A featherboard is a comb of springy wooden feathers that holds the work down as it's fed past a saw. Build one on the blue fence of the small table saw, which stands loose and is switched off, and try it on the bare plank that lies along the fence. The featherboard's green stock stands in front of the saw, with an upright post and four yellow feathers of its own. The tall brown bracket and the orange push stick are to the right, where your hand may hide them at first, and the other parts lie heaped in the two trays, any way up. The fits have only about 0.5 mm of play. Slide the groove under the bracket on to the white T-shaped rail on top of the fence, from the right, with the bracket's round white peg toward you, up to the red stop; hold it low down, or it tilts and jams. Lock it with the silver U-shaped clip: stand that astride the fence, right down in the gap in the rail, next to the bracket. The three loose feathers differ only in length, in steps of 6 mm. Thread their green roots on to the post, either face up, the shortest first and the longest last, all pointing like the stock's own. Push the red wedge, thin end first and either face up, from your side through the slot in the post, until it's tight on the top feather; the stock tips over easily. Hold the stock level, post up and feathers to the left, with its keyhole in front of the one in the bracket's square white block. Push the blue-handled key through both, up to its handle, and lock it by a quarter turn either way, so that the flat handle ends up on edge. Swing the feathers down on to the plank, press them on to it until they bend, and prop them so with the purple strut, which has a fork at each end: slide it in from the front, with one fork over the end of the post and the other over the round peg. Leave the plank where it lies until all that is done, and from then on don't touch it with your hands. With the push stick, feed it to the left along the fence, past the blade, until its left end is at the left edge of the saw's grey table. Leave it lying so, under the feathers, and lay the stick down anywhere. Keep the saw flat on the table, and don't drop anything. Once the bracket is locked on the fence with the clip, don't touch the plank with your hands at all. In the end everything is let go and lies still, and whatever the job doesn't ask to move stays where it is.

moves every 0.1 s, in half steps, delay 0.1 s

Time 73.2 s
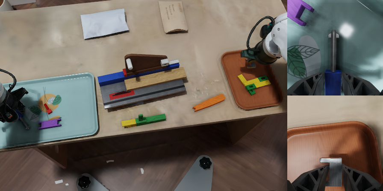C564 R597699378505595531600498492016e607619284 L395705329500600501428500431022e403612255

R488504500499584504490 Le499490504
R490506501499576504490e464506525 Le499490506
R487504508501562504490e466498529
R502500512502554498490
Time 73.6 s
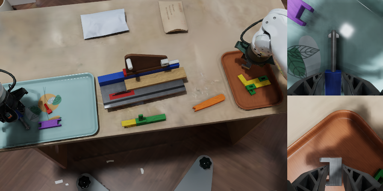C564 R596701377517595525583500444016e601624287 L395705329500600501428501431022e403611255

R490506513502548502490
R493516509502528502490
R495526507502508500490
R499516504
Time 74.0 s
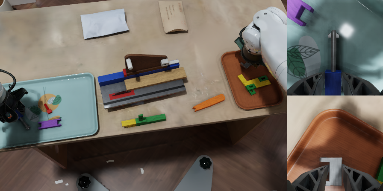C564 R595704379523595521565500424016e594625291 L395705329500600501428501431022e403611255

R498504502
R497498504500500500514
R497498504500500500512
R497498504500500500508
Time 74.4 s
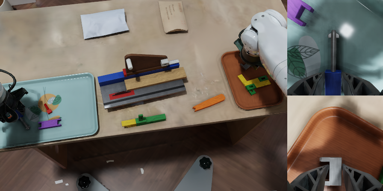C564 R596706379524595520565500424022e593625292 L395705329500600501428501431022e403611255

R497496504
R497496504
R498496502
hold
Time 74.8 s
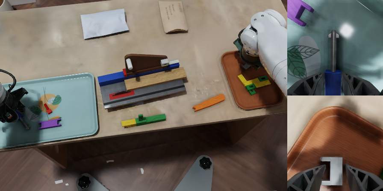C564 R595705379524595520565500424026e592625292 L395705329500600501428501431022e403611255

hold
hold
hold
R498488498504496501522 L500480498
R496476497506490501522 L500460498
